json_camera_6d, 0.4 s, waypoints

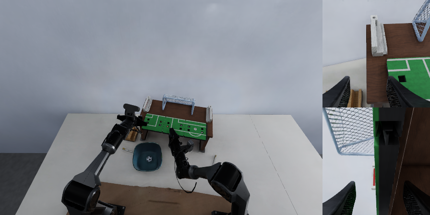R 59 148 889, -20 -74 64, -2 66 75, 53. L -143 49 879, 14 -25 96, 97 24 -8, 43. Camera 987, 1 -66 -75
{"right": {"position": [0.059, 0.148, 0.889], "rotation": [0.979, -0.141, 0.147, -0.018, 0.660, 0.751], "gripper": 0.053}, "left": {"position": [-0.143, 0.049, 0.879], "rotation": [0.210, -0.939, -0.272, 0.967, 0.240, -0.082], "gripper": 0.043}}

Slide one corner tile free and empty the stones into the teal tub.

{"right": {"position": [0.057, 0.150, 0.892], "rotation": [0.977, -0.153, 0.149, -0.009, 0.667, 0.745], "gripper": 0.054}, "left": {"position": [-0.138, 0.093, 0.860], "rotation": [0.671, -0.541, -0.506, 0.693, 0.701, 0.169], "gripper": 0.054}}
